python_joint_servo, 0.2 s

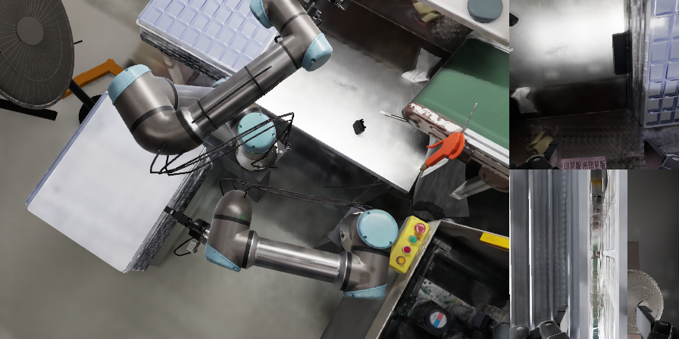R joints 207 -1 89 -266 -109 90, -359 361 -126, -14 99 -5, -3 5 100, 74. L joints 73 -126 111 -104 -81 -16, 382 292 437, 49 1 -87, -1 100 1, 88. Camera -326 -33 1478, 18 15 -97, 64 -77 0
right.servo_j([3.620, -0.009, 1.559, -4.635, -1.906, 1.565])
right.gripper.move(0.074)
left.servo_j([1.267, -2.190, 1.939, -1.813, -1.414, -0.276])
left.gripper.move(0.088)

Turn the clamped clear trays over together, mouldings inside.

right.servo_j([3.607, -0.006, 1.525, -4.604, -1.894, 1.564])
